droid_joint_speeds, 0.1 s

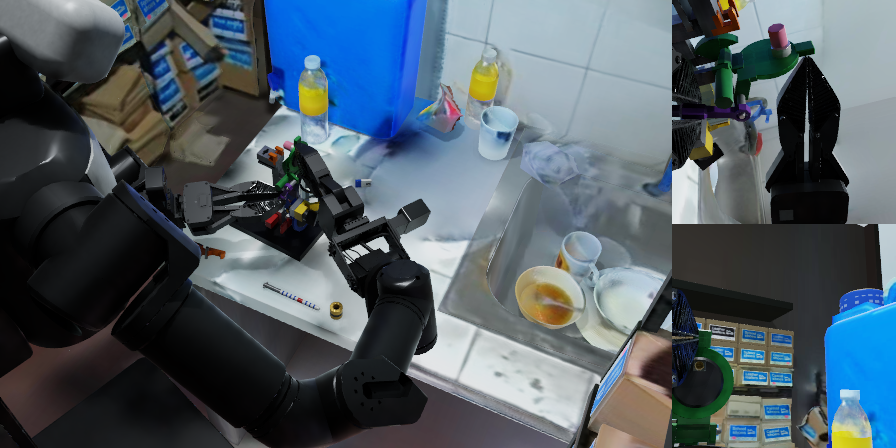R joints -29 -46 43 -85 -126 48 33, 435 -39 238, 25 94 21, 5 20 -98, 0. L joints -48 44 -110 -105 22 -24 55, 392 -25 141, 79 -61 7, -58 -77 -26, 11. Camera -143 -708 1068, 46 46 -76, 71 -70 0

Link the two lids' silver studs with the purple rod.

[0.00, 0.00, 0.00, 0.00, 0.00, 0.00, 0.00, 1.00, -0.02, -0.01, 0.02, 0.06, 0.05, -0.05, -0.06, 1.00]
